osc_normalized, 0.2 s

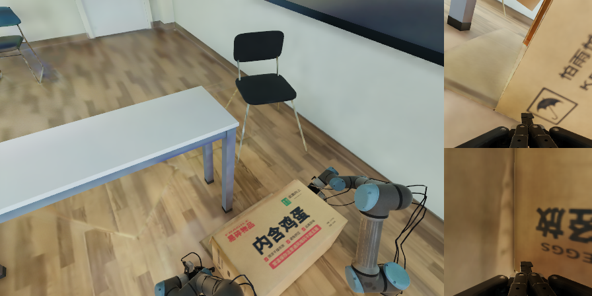R 593 -317 55, 5 77 -63, -8 64 77, 0. L 506 359 39, 3 -89 -45, -87 -24 42, 0. Camera 30 570 1442, 63 -36 -69, -50 -87 0

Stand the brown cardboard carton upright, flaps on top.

[-0.002, 0.023, -0.011, 0.000, 0.000, 0.000, 1.00, 0.001, -0.018, -0.003, 0.000, 0.000, 0.000, 0.99]
